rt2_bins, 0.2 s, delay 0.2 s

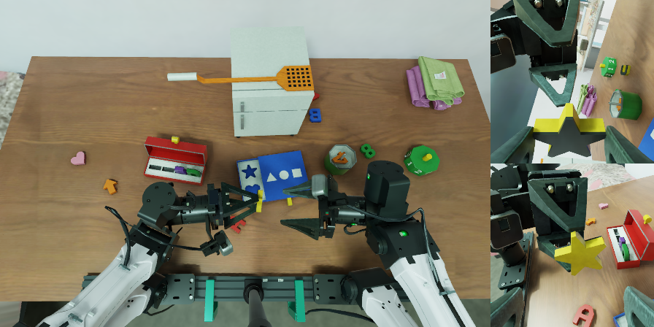R 174 -63 243, 10 97 -22, 97 -15 -19, 64. L 181 13 231, 10 -99 -4, -20 2 -98, 46. Camera 67 33 794, 34 -1 -94, 0 -100 1

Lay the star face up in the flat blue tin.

0 128 128 128 128 129 127 73 128 128 128 128 128 128 144
